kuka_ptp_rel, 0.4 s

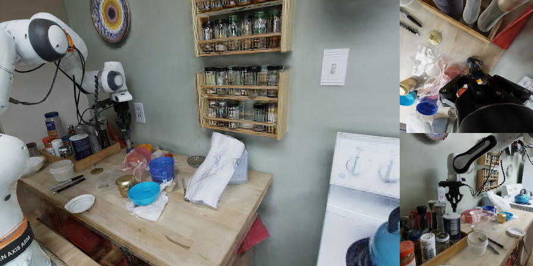R joints 27 33 0 -92 0 125 90, 619 306 135, 0 0 -100, 90 43 0, 27. Camera -68 -632 508, 77 54 -35, 55 -83 -8

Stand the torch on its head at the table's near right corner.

PTP_REL {A1 0.05, A2 -0.05, A3 -0.05, A4 0.03, A5 0.04, A6 -0.09, A7 0.32}
GRIP(0.4)
